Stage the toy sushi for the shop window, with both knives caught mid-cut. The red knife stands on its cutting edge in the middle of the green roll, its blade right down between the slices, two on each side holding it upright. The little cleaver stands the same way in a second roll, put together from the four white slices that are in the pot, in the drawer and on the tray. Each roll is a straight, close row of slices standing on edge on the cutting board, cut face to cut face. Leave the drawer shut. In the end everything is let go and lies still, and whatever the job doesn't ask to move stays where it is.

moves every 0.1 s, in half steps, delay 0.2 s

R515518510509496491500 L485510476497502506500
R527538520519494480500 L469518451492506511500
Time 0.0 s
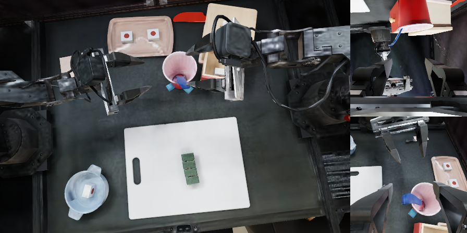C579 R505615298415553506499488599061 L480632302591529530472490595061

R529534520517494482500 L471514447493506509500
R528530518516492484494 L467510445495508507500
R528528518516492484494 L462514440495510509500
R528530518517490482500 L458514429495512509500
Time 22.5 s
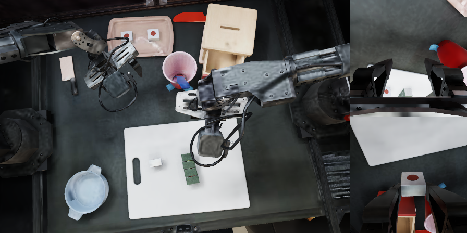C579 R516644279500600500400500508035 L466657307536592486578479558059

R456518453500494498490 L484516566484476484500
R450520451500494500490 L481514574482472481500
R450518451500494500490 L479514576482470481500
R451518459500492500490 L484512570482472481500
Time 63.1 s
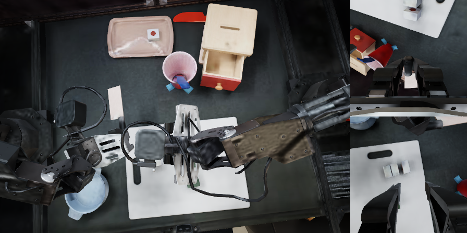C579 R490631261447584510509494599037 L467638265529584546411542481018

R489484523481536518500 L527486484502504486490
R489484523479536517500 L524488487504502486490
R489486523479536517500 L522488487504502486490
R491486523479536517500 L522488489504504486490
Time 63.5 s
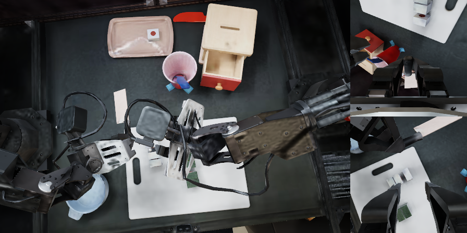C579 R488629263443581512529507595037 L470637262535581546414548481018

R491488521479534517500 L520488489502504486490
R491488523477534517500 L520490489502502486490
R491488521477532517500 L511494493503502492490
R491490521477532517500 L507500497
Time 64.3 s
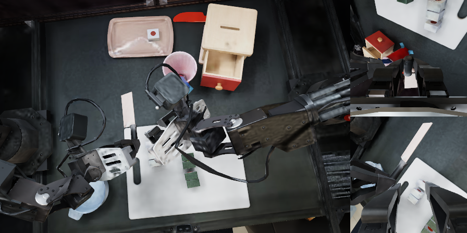C579 R484626268433573515564545563037 L474634260544576547419557483018

R493494521475530517500
R493496519473530516500
R496496516486518510500
R498498514497506506500
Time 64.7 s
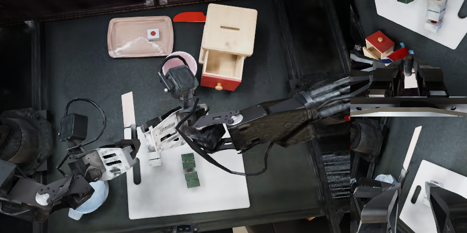C579 R483625270430570516569559542037 L474634260544576548419557484018

R501498508
R501498508
R503498508
R503500508
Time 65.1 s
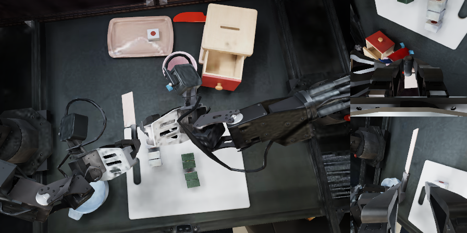C579 R482625271429568516569563535037 L474634260544576547419557484018

R501498508
R499498504
hold
hold
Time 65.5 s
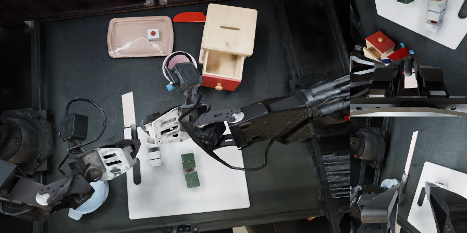C579 R482625272429568517569563536037 L474634260544576547419557484018

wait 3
R498502502487510504500
R495500505476522511500
R492500511470528514500
R492502513470528514500
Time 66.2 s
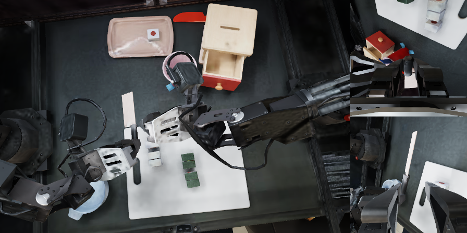C579 R482625272428567517569566530037 L474634260544576547419557484018

R495502509481516507500
R497502506493506503500
R499502504
hold
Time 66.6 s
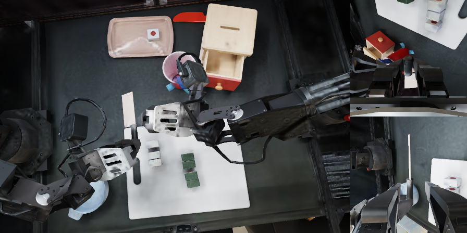C579 R481625273426565517567574509037 L474634260544576547419557484018

hold
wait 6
R483510506500502498500
R467516505503502496500
R467518507
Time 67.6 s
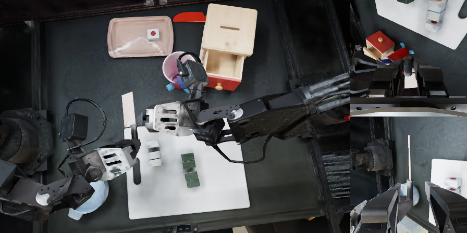C579 R481626274426565517567574509037 L474634260544576547419557484018

R467518505
R469516504
R471518502
R478510501
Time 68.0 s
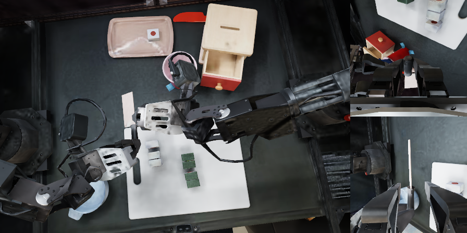C579 R477629275427566519568572509037 L474634260544576547419557484018

R480508499
R480506499
R478510501
R478508501
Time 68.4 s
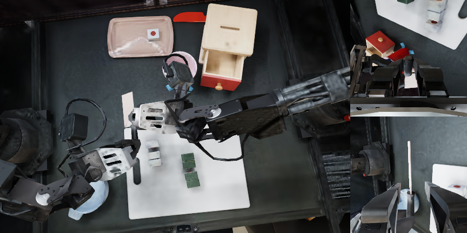C579 R474632276428566519569572510037 L474634260544576547419557484018

R480508501
R482504499
R486504498
R488500498
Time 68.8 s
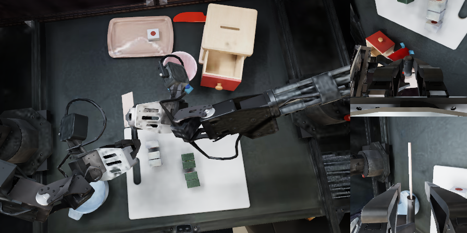C579 R472633276428566519569572510037 L474634260544576547419557484018

R492500499500502500463
R492496499500502502463
R492496499500500502477
R491496495
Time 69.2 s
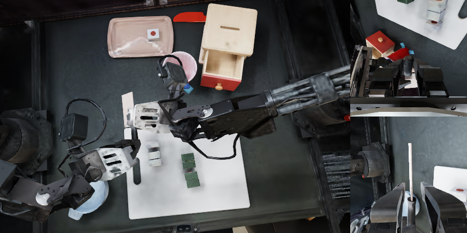C579 R472633277428566519569572509014 L474634260544576547419557484018

R495500495
R496500497
R497498495
hold
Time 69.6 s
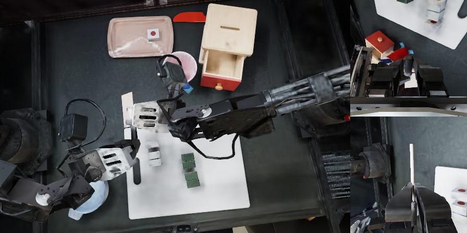C579 R471633277427566519568573509002 L474634260544576548419557484018

hold
hold
hold
hold
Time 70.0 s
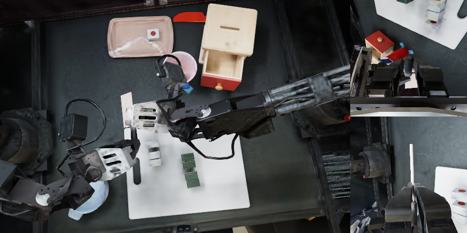C579 R471633277427566519568573509002 L474634260544576548419557484018

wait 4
L502500500500500500520
L502500498500500500520
L502498500500500500516
R504502501 L496502499
R504502501 L496502499
L496504499
